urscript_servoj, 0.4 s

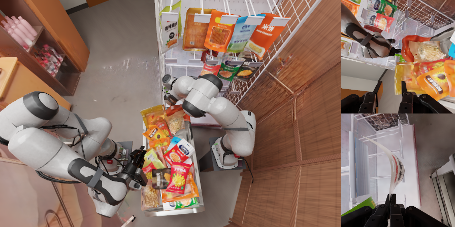R joints 70 44 -32 -119 2 151 144, 482 -118 81, 16 -34 -93, -96 18 -23, 3. L joints -120 -25 -36 -166 39 96 -75, -45 151 360, 84 -41 -35, -45 -17 -88, 35. Camera -244 9 1275, 42 -3 -91, -5 -100 1
servoj([1.2299, 0.7661, -0.5616, -2.0695, 0.0390, 2.6295, 2.5210]) # right
rq_move(246) # right
servoj([-2.0876, -0.4430, -0.6294, -2.8946, 0.6865, 1.6736, -1.3101]) # left
rq_move(155) # left

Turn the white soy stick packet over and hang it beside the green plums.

servoj([1.2181, 0.8257, -0.5781, -2.0229, 0.0314, 2.6970, 2.5203]) # right
rq_move(255) # right
rq_move(156) # left
